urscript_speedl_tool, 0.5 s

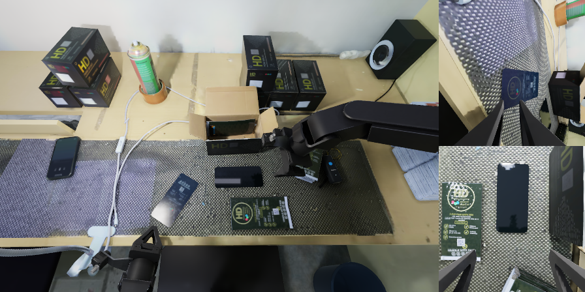R 166 502 231, -40 92 -3, -6 1 100, 85. L -169 574 49, -4 56 83, 28 -79 55, 19. Base. Camera 625, 2 88 48, 100 -2 0

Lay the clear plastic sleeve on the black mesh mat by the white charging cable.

speedl(in_tool([0.008, 0.000, -0.003, -0.01, 0.02, -0.01]), a=5) # right
rq_move(36) # right
speedl(in_tool([0.014, 0.042, -0.019, -0.01, 0.00, 0.00]), a=5) # left
rq_move(204) # left
set_base([0.000, 0.000, 0.000])
